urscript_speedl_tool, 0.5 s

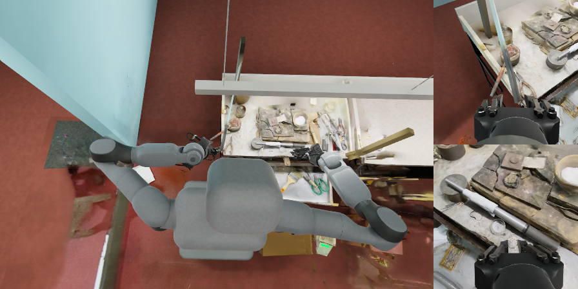R 458 1280 388, -27 87 42, 85 0 53, 21. L 1 1161 388, 34 82 46, 81 0 -59, 48. Camera 1312, 1 95 32, 100 -1 0

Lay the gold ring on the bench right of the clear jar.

speedl(in_tool([0.004, 0.002, 0.041, 0.00, 0.00, 0.00]), a=5) # right
rq_move(255) # right
speedl(in_tool([0.000, 0.000, 0.000, 0.00, 0.00, 0.00]), a=5) # left
rq_move(117) # left
